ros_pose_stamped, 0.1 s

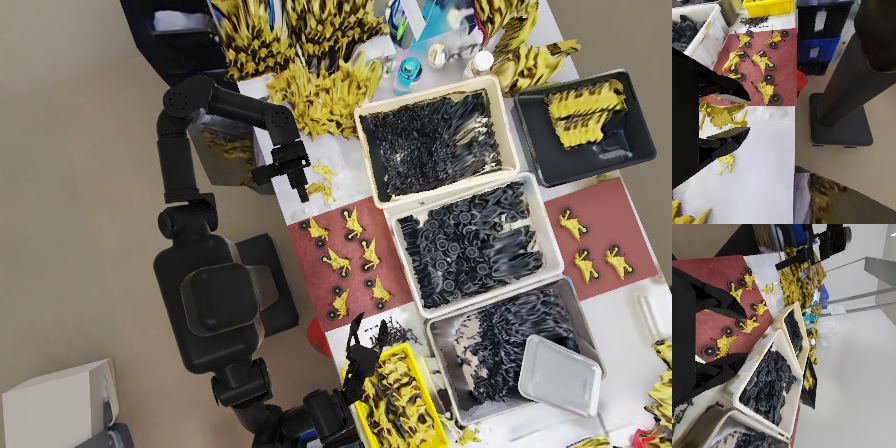R 393 -210 192, 58 73 -37, 77 -64 -7, 61. L 318 236 111, -1 -38 -93, 2 93 -38, 46. Camera 343 -13 1511, 3 8 -100, 94 -34 0
right_pose: {position: {x: 0.3930, y: -0.2104, z: 0.1923}, orientation: {x: -0.757, y: -0.333, z: -0.497, w: 0.263}}
right_gripper: {position: 0.0605}
left_pose: {position: {x: 0.3177, y: 0.2358, z: 0.1111}, orientation: {x: -0.009, y: -0.981, z: 0.192, w: 0.004}}
left_gripper: {position: 0.0456}

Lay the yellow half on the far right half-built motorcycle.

right_pose: {position: {x: 0.3853, y: -0.1831, z: 0.1763}, orientation: {x: -0.719, y: -0.380, z: -0.486, w: 0.319}}
left_pose: {position: {x: 0.3224, y: 0.2174, z: 0.1187}, orientation: {x: 0.056, y: -0.970, z: 0.237, w: 0.018}}
left_gripper: {position: 0.0329}
